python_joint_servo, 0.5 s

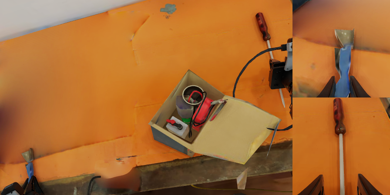R joints -19 102 37 28 -10 -7, 413 -343 52, 80 -10 -59, -12 -99 0, 39. L joints 71 115 19 60 50 28, 225 482 15, 89 24 -38, 26 -96 1, 17. Camera 151 -35 713, 35 13 -93, -17 -96 -20
right.servo_j([-0.338, 1.785, 0.650, 0.496, -0.173, -0.126])
right.gripper.move(0.039)
left.servo_j([1.231, 2.005, 0.331, 1.044, 0.871, 0.494])
left.gripper.move(0.017)

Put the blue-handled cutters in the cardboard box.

left.servo_j([1.027, 1.305, 0.263, 0.358, 0.639, 0.335])
left.gripper.move(0.000)
